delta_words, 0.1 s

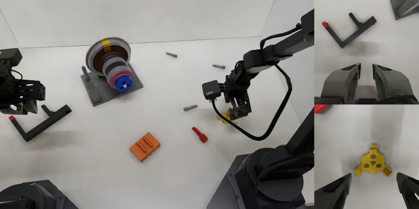R 246 650 422, 1 100 0, -3 0 100, 64. L -351 511 329, -3 99 16, 99 1 14, 21. Camera 715, -1 83 56, 100 1 0

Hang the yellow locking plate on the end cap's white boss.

R left 1 down 13 tipaway 0 close 1 L right 0 tipaway 0 open 1
